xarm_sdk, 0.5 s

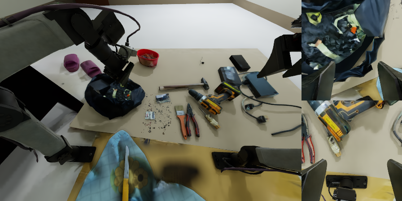R 277 -437 296, 45 2 -89, 3 -100 -1, 87. L 317 164 205, 30 -19 -93, -59 -81 -2, 60. Camera 15 -2 510, 53 4 -85, 4 -100 -2
right.set_servo_cartesian([276.8, -436.6, 296.5, -179.5, -26.6, 1.7])
right.set_gripper_position(850)
left.set_servo_cartesian([317.4, 163.5, 204.6, -178.6, -21.0, -36.5])
left.set_gripper_position(585)

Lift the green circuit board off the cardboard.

left.set_servo_cartesian([330.5, 97.8, 175.1, -180.4, -22.6, -49.3])
left.set_gripper_position(535)
